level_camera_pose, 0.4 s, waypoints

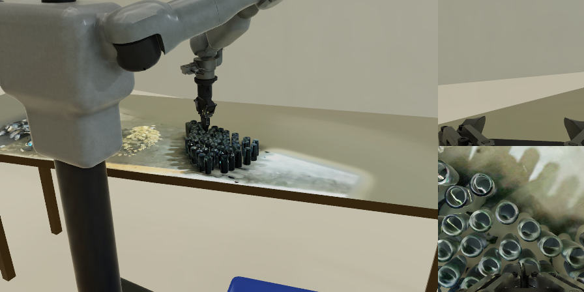R -48 522 1310, 0 100 0, -52 0 85, 4. L -475 343 1516, 65 27 71, 73 1 -68, 89. Camera 569, 0 40 91, 100 0 0
R488630578500600500448500585004 L381586629565527571573501432089

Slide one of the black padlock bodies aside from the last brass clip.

R485630580500600500447500585000
